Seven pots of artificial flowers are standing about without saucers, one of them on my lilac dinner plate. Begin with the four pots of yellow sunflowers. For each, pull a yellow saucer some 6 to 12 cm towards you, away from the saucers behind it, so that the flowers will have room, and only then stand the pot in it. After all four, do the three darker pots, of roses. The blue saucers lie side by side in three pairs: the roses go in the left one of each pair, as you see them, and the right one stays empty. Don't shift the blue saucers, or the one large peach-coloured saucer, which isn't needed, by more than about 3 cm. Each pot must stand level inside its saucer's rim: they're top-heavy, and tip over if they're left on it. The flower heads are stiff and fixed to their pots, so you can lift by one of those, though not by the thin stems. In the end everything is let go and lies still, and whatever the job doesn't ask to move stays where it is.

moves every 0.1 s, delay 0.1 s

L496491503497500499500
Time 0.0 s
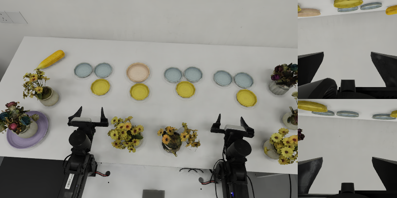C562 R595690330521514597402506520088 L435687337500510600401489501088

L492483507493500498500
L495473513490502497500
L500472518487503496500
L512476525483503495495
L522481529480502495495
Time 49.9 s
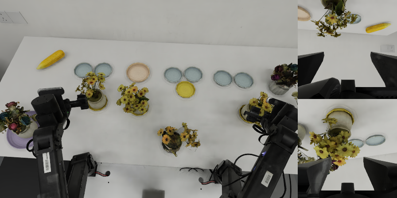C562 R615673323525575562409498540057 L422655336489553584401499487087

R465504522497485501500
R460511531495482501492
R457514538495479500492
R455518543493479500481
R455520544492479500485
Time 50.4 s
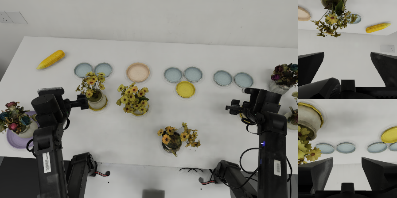C562 R595679339504581558400498509044 L422655336489553584401499487087

R456523544490482499478
R456525543489484498485
R456527543488487497479
R457528542488489497486
R457531539487492496484
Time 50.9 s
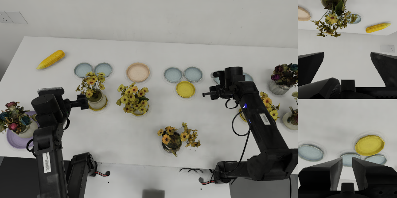C562 R574691361492591541402499483008 L422655336489553584401499487087

R457533536487494496491
R459534531488496496500
R463534528489498496500
R472533519492500497500
R480533512493500497500
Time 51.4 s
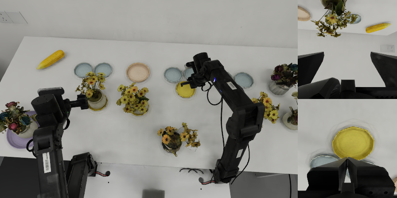C562 R555707377494597525403500475000 L422655336489553584401499487087

R491520505496501498500
R497509501
R500502500
hold
R501502499
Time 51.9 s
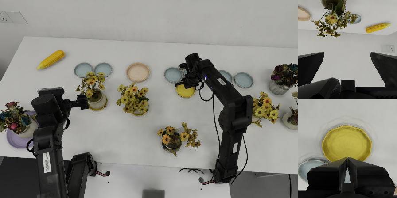C562 R553711379495597522403500476000 L422655336489553584401499487087

R501503498
R500503498
R500502499
hold
hold
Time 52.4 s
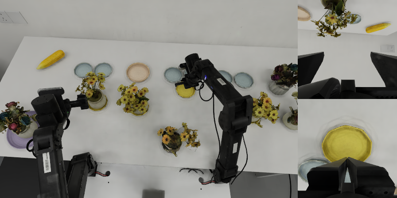C562 R553711379495598521403501476000 L422655336489553584401499487087

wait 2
R500511496
R500521492
R499522491
R498516493
R498508488503500501500
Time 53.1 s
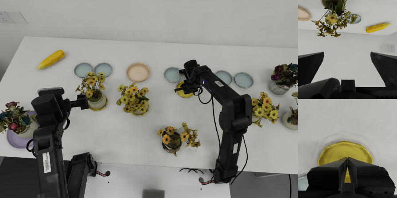C562 R553721374496598519403501476000 L422655336489553584401499487087

R498502481
R497498474
R497498470
R498498467
R499498465
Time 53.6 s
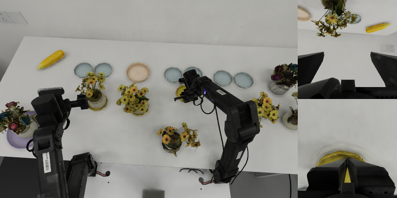C562 R552722361496598520403501475000 L422655336489553584401499487087

R498498463
R498498461
R498498477
R499498493
R500498502
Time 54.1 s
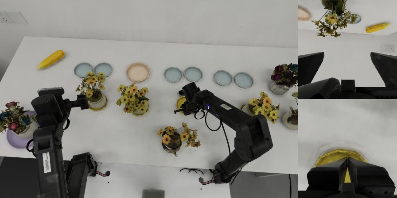C562 R551722347496598520403501475000 L422655336489553584401499487087

R500497503
R500497503
R500498502
R500498502
hold
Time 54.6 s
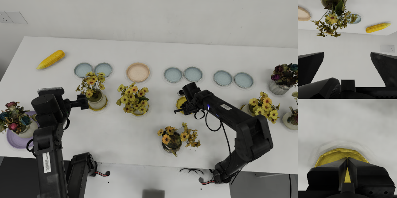C562 R551721347496598521403501476000 L422655336489553584401499487087

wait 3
R500487503
R500474507
R498459501503496500500
R496453491505492499500
R491448478510485498514
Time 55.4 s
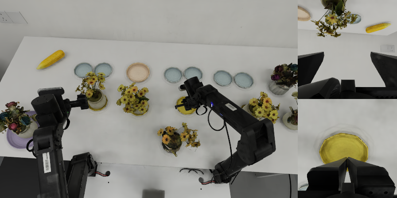C562 R550707349494596526404501473000 L422655336489553584401499487087

R488446470513480498508
R488449465514477498516
R488455464513476497510
R488461462512476496521
R488464461512475496514
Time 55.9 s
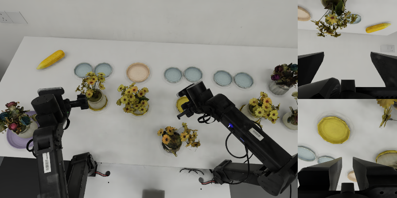C562 R543682335484588544418514444024 L422655336489553584401499487087

R488467460512475497521
R487469459511475497514
R486474456510474496521
R485478454510474496514
R483487451509475496509
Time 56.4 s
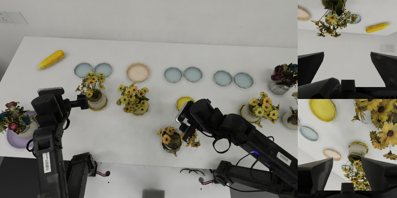C562 R534667315467580550449530419057 L422655336489553584401499487087

R481494450508476496500
R481505457506480497500
R482513466504484497500
R483516479503489499500
R483516488502491500500
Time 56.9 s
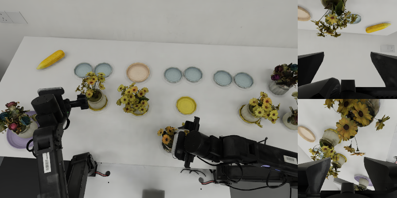C562 R524669297456578545478539411058 L422655336489553584401499487087

R489510495501495500500
R493503498
R497500498
R498500498
R498500498
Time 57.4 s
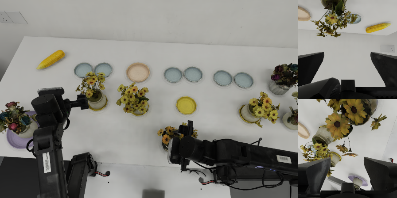C562 R521672296455578544482541410058 L422655336489553584401499487087

R498500498
R499500498
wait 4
R495508504
R490515507500501501500
R487518510
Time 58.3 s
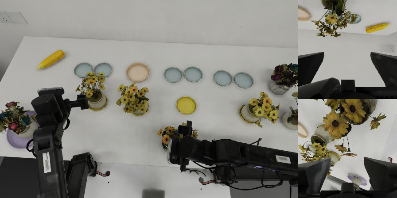C562 R520675297455578544482540410058 L422655336489553584401499487087

R487516510
R488514510
R489513509
R493508505
R497502502
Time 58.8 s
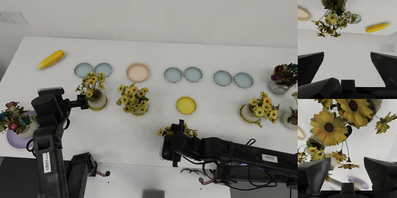C562 R515682301455578544481540410058 L422655336489553584401499487087

hold
hold
hold
R500500501500500500460
R500500501500500500460
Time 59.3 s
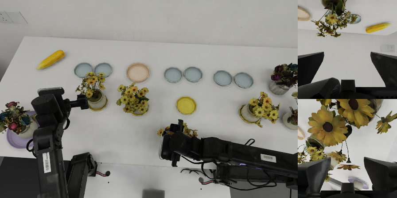C562 R515682301455577544481540410046 L422655336489553584401499487087

R500500500501500500460
R500500500501500500463
R500500501500500500463
R500500501500500500463
hold
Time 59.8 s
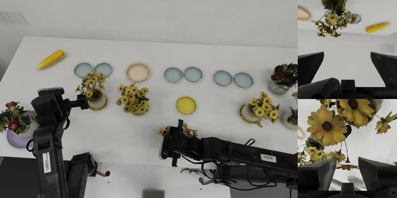C562 R515682301454577544481540410037 L422655336489553584401499487087

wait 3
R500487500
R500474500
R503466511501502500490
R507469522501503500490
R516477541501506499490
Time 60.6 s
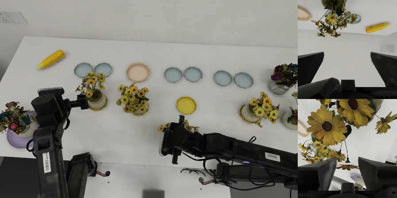C562 R516672305455577545479540411037 L422655336489553584401499487087

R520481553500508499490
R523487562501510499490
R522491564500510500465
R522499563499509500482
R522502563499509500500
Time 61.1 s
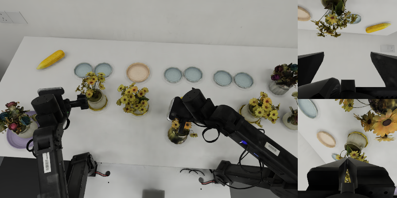C562 R529666335466577554462541417000 L422655336489553584401499487087

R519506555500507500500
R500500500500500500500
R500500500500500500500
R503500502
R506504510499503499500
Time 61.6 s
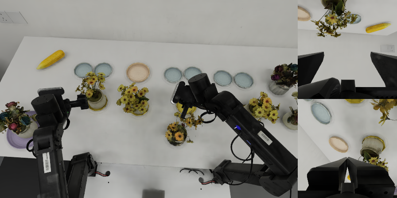C562 R534667346471577556456542420000 L422655336489553584401499487087

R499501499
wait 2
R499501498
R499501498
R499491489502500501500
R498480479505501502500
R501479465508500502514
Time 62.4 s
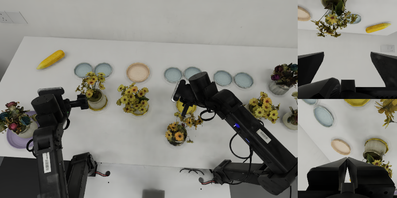C562 R533664342469575558457543421000 L422655336489553584401499487087

R504486458509500501511
R507494454508498501526
R509497455508496501518
R511502456507492500528
R511505457506489499519
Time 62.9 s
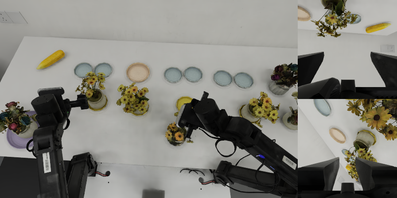C562 R533660320462566564464553423035 L422655336489553584401499487087

R511511457504486498524
R511515457504485497515
R508520463503486497508
R506522469502488498500
R501521480501492499500
